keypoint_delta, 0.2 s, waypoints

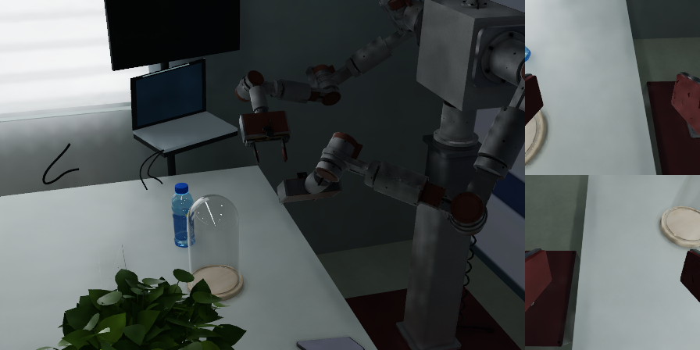R 28 868 1888, 18 64 -74, -97 0 -24, 84. L 100 864 1615, -19 64 75, 97 1 24, 84. Base. Camera 1128, 0 44 90, 100 0 0

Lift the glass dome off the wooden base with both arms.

R500500500500500500500500500 L500500500500500500500500500 B509505500
